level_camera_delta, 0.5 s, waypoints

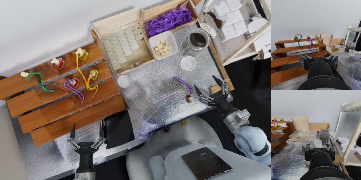R 296 878 127, -40 44 80, 90 3 43, 91. L -198 834 -53, -5 27 96, 100 0 5, 104. Camera 1021, 0 100 10, 100 0 0

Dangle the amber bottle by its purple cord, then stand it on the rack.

R489532491469508486466
